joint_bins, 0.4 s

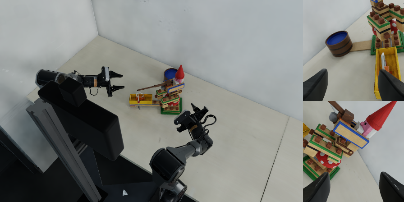R joints -13 72 -28 -79 -54 13, 309 -191 232, 72 64 -28, 64 -46 61, 57. L joints 17 85 -25 73 -57 -13, 326 212 176, 72 -61 -32, -69 -62 -37, 57. Camera -346 -411 1176, 51 33 -79, 53 -85 -1

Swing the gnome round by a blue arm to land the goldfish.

126 120 131 124 133 147 151 128 128 128 128 128 128 150
